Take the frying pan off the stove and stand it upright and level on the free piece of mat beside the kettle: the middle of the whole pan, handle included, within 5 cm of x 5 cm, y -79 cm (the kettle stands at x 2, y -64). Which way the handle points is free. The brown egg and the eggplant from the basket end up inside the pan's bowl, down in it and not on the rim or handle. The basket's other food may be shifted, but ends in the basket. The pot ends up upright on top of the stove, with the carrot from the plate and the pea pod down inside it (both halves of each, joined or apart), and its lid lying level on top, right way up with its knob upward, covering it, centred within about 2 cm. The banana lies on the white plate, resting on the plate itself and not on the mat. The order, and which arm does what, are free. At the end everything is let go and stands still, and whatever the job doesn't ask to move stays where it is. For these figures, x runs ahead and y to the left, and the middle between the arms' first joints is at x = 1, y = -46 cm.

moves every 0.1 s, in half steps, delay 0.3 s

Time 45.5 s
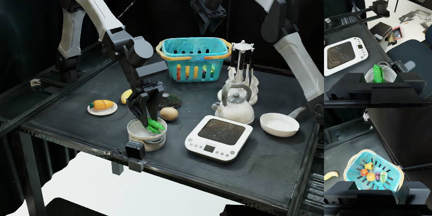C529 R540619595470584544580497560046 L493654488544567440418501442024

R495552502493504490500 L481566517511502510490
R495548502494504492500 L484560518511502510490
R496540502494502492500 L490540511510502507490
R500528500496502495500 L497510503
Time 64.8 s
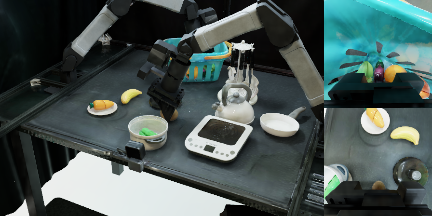C529 R505664520464593511532501595036 L534664608528593477419510443021

hold
R490484502502500504490 L509488500501500497490
R480466504503500507490 L519476503501500493490
R482458504503500507490 L521472504501500493490
R492458501 L523468503501500493490
R510458489 L523464503501500493490
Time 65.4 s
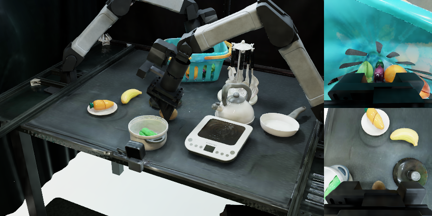C529 R504663520463592512532501595036 L534664608528593477419510443021

R519452479501504502490 L523466503499500494490
R533442461502508504490 L517458504
R547432447501512508490 L513452501500500496490
R541440454501510508490 L512466501
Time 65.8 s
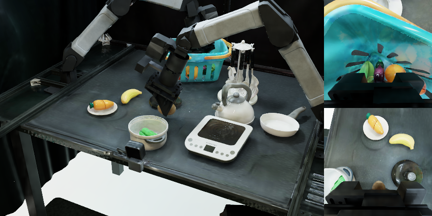C529 R504659520464592511532501595036 L535660608529593477419511443021

R547452447501512506490 L512456501
R558466444501516502490 L504446498499500498490
R564474446501516497490 L504442498
R567466444500516500490 L508430499500500491490
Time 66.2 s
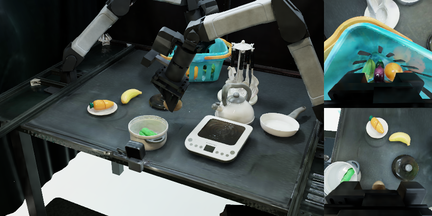C529 R508652515462592513535501594036 L534655608528593477419510443021

R573464448501518502490 L497426497501500493490
R572468455501518502490 L496426495501500493490
R573474457502518504490 L501408497503500486490
R581480460501518502490 L497398499502500484490
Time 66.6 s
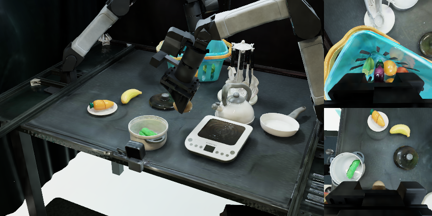C529 R515650508465593514539501592036 L532648608526594476418508443021

R581484465501518502490 L497404499502500484490
R580484467501518502490 L498408481502498484490
R583484470502518504490 L494416461502498484490
R580488474501516502490 L492426456501496487490
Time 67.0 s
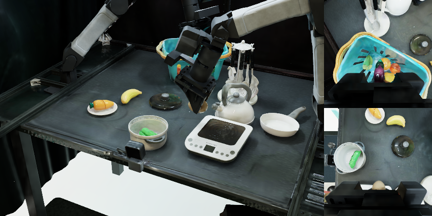C529 R526647502467593517545500590036 L529638607525594476418508443021

R578490479502516504490 L491448434500494491490
R577494482502516504490 L490472422501490497490
R585498480503516501490 L488494413501486502490
R562498486501514502490 L489506439501486506490
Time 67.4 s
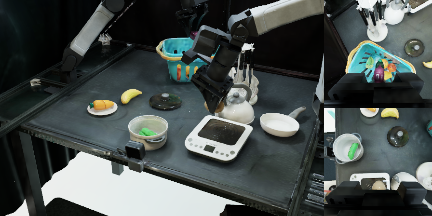C529 R539644497468593519551500586036 L527624602533592477419515443021

R560502491502514504490 L489512444501484506490
R567506494502514504490 L489512439502484504490
R582508493503514501490 L487512429502482504490
R560506493501512502490 L488506442499486503490
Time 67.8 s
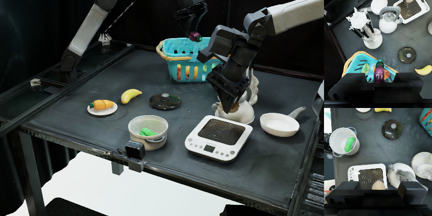C529 R548643495469593521555500583036 L525621590534591477419515443021

R558510498501512502490 L489508439499486503490
R567518503501514502490 L490514437501484502490
R581520506503514501490 L488520429502482504490
R561514504503512501490 L488516442502486504490
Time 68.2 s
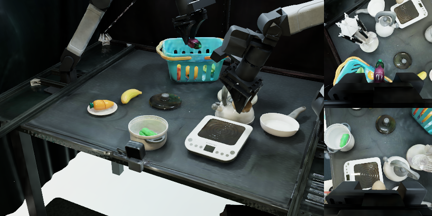C529 R557642495470592523560500580036 L523624578533592478422514440021

R557518510503512501490 L489520444499486503490
R562526517501514502490 L490526443501484502490
R577530521502514499490 L489532435501482502490
R559522516502512499490 L489524446501486502490
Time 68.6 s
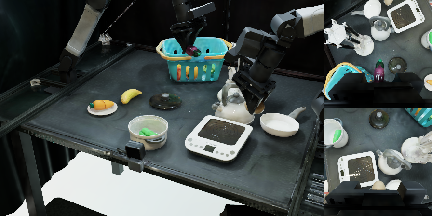C529 R566643495470592524563500578036 L522626568533592479423513437021

R555526515502510499490 L488532448499486503490
R558532518502510499490 L493540449501484502490
R571536522501512497490 L490552443502482504490
R554528514501506497490 L491538454502486504490
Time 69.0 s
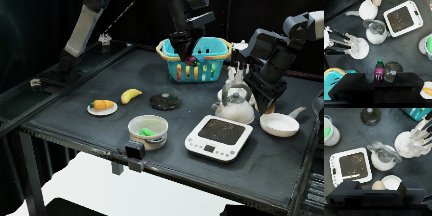C529 R575645498471592526567500574036 L520631557533592480426512434021

R535534504 L492550456501486506490
R524540500 L496564456502484504490
R523548499 L494582450503484507490
R519536498 L488570462504488509490
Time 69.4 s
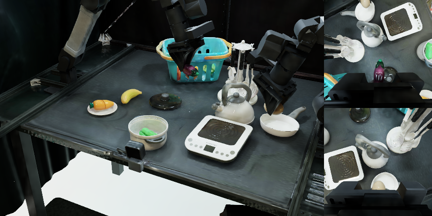C529 R582648501472592529572500569036 L518636549534592481428512431021

R514534496 L492576462504488509490
R509532496 L496584467504486509490
R511534495 L494592467505486511490
R513530494 L489584474506490513490
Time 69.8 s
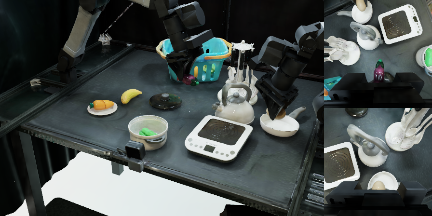C529 R584652502474592529572499570036 L517642542536591481431512428021

R511530495 L492578482506492513490
R509528496 L497570488506492508490
R511530495 L500568489506494508490
R511528495 L496568491507494510490
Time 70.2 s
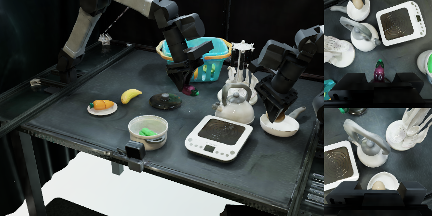C529 R584655502473592529572499570036 L517649537536592482434511426021

R513524494 L494562492507496510490
R511524495 L496560495506496508490
R511524495 L496560495506496508490
R513526494 L496560495506496508490
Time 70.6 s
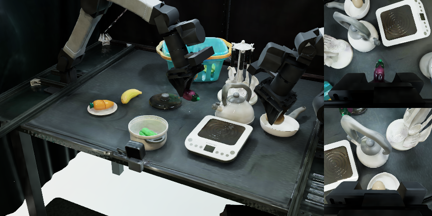C529 R584657502473592529572499570036 L517653536536592483435511425021

R513526494 L496562495506496508490
R511524495 L496558495506496508490
R511522495 L494554496507496510490
R511520495 L494548496507496510490
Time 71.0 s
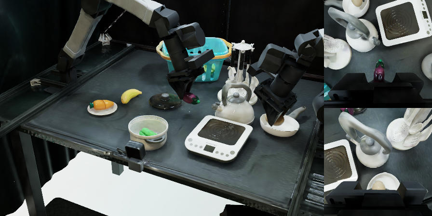C529 R584658502473592529572499570036 L518655536536591483435511425021

R513520494 L494546496506496508490
R513520494 L496542495506498508490
R513520494 L496542495506498508490
R509514496 L496534495505498507490
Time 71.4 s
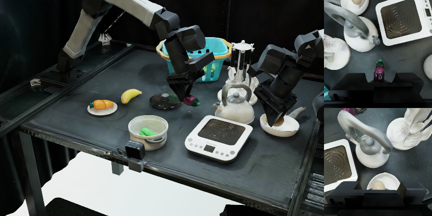C529 R584658502473592529572499570036 L518657536536592483435511424021

R503504497 L501516497
L504498498
L505492498
L505492498
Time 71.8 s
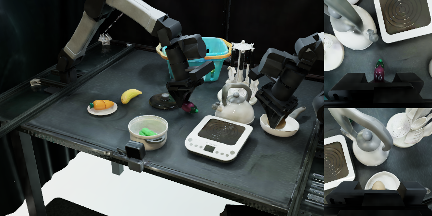C529 R585660501474592528572499570036 L516663536532594486435511424021

L505492498
L505494498
L505494498
L504494498
L502496499
hold
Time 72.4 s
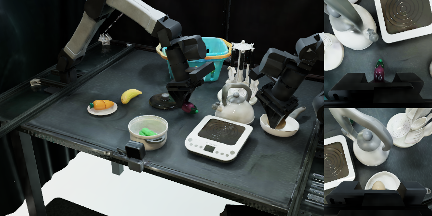C529 R585660501473592528572499570036 L516663536532594486436511424021

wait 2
R500500500500502500519 L500498500498500501540
R500502500500502500519 L500498500498500501540
R500500500500502500518 L500500500498500501537
L500500500500500500516
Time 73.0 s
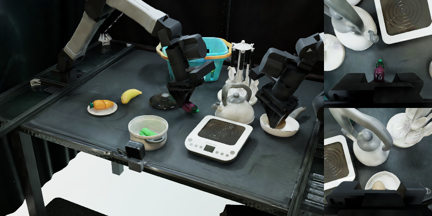C529 R585660501473592528572499570036 L517662535533593486436511424021

hold
hold
hold
hold
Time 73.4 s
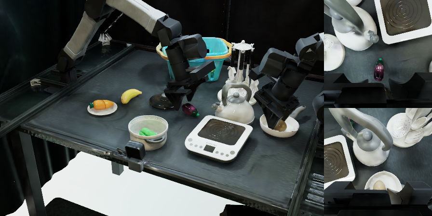C529 R585660501473592528572499570053 L517662535533593486436511424063

hold
R491484504502500504500 L509482496497500497500
R483466505501500508500 L518464490495500493500
R483452505501500508500 L516452491495500493500
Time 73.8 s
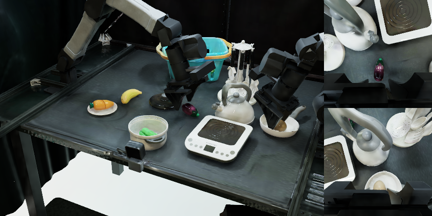C529 R585660501473592528572499569053 L517662535533593486436511424062

R482440504501498508500 L509450496
R478428505502498510500 L488450499498494496500
R477420508501498508500 L475446498497488497500
R463418514501498508500 L446454497495478498500
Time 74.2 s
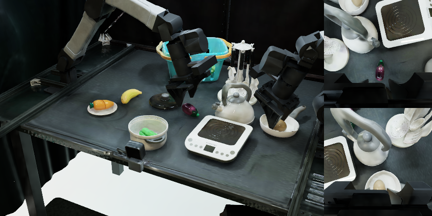C529 R585658501474592528572499569053 L519657534535593485436512424062

R450420520501496506500 L427456493493470494500
R458440518501494502500 L430468496495474493500
R460444518500492500500 L425486498497470497500
R456442519499492498500 L419498505497464499500
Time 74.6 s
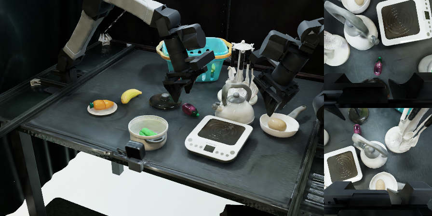C529 R582647502471591529573502568053 L514653534534593486441510420062

R444432522501492502500 L411500506498462501500
R439434525501490502500 L409494503497460499500
R439438525500490500500 L411490502497458497500
R441442524500490500500 L415492505496458495500
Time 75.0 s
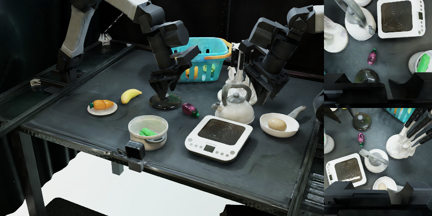C529 R575640505473592529573500569053 L502651533536593489452509413062

R437444525500490500500 L414494507496456495500
R436444528500492500500 L410498509498456496500
R436448528501492502500 L413500510498458496500
R430456530499492503500 L412498508498456495500
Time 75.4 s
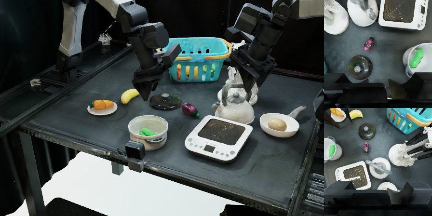C529 R565632509473592528571499570053 L487651531536593495467507406062

R425464533499490503500 L413498510498454495500
R425470533499490503500 L419496509495456493500
R429494531500490500500 L420496507495456493500
R430514530500490500500 L416498508495454493500
